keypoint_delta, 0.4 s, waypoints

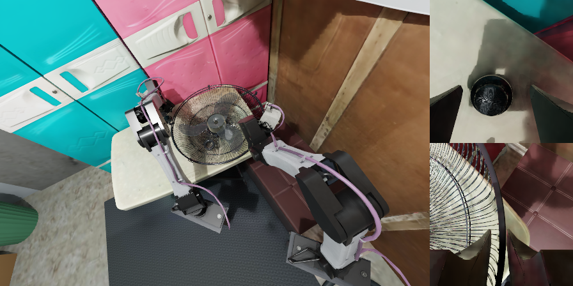R 52 664 392, 23 57 79, 87 24 -42, 18. L -450 701 596, -49 78 38, 60 -2 80, 79. Camera 730, -19 86 47, 98 22 0

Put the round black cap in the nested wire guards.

R514498498527506488497495502 L502510495501504497497500488
